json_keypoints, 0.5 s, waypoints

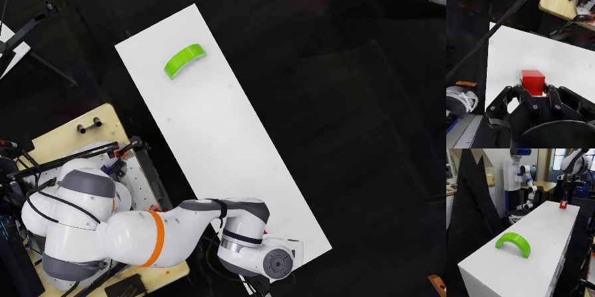R 401 -329 42, -1 1 -100, -25 97 1, 51. Camera 371 -114 1370, 4 7 -100, 90 -45 0
{"arm": {"points": [402.0, -329.9, 162.2, 409.6, -363.8, 42.0, 392.0, -294.7, 42.5]}}

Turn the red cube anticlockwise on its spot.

{"arm": {"points": [399.1, -326.6, 169.3, 410.9, -336.2, 49.3, 386.4, -316.9, 49.4]}}
